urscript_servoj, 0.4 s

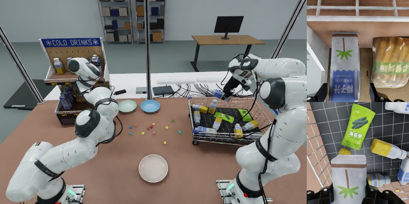R joints -8 0 -4 -114 20 114 86, 564 -568 315, 7 29 -95, -96 27 1, 49. L joints 98 -70 -76 -108 -110 141 -133, 760 433 519, 92 3 -39, -2 100 2, 76. Camera -361 8 996, 79 -3 -61, -4 -100 0
servoj([-0.1396, 0.0032, -0.0690, -1.9952, 0.3457, 1.9975, 1.4956]) # right
rq_move(113) # right
servoj([1.7105, -1.2192, -1.3179, -1.8772, -1.9141, 2.4615, -2.3175]) # left
rq_move(37) # left

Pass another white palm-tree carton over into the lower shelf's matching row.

servoj([-0.0789, -0.1149, -0.0245, -2.0532, 0.6705, 1.8922, 1.4425]) # right
rq_move(225) # right
servoj([1.3569, -1.2089, -1.0628, -2.1737, -1.7548, 2.3357, -2.2892]) # left
